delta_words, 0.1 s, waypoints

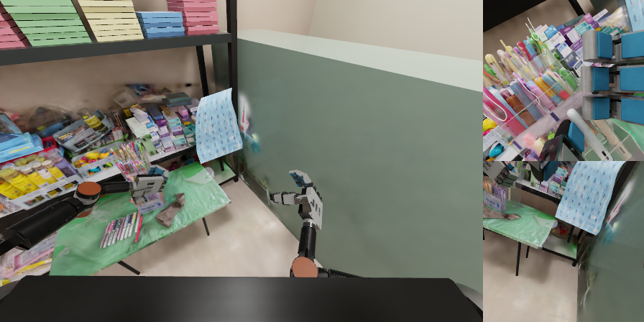R 169 565 404, -72 57 40, -67 -40 -63, 140, tips -102 -33 150, -162 -198 129, -134 -218 126, -104 -235 124. L -511 667 583, -62 -4 78, 77 12 62, 6, tips -99 73 130, -84 90 117, -55 99 108, -29 112 99. Base. Camera 885, 0 69 73, 100 -1 0

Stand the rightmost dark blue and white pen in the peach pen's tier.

R right 0 tipaway 0 open 2t500500500i501501501m501501501r500501500 L down 3 tipaway 0 close 1t501500500i500501501m500500500r500500500 B500500500
